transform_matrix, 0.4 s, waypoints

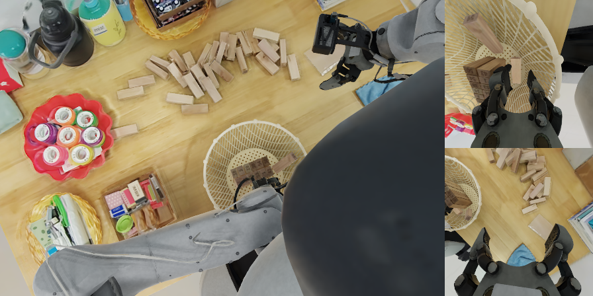R 359 -281 172, 39 41 -82, 72 -69 0, 119. L 176 -45 43, 12 -26 -96, -98 9 -15, 31. Camera 185 83 946, 16 -10 -98, -52 -85 0
right matrix: 0.567 0.723 0.395 0.359 0.597 -0.691 0.407 -0.281 0.567 0.005 -0.824 0.172; gripper: 0.119
left matrix: -0.129 -0.984 0.120 0.176 -0.960 0.093 -0.264 -0.045 0.248 -0.150 -0.957 0.043; gripper: 0.031

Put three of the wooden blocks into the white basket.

right matrix: 0.568 0.722 0.394 0.359 0.597 -0.691 0.406 -0.281 0.566 0.005 -0.824 0.172; gripper: 0.120
left matrix: -0.026 -0.989 0.143 0.194 -0.965 -0.012 -0.264 -0.033 0.263 -0.145 -0.954 0.095
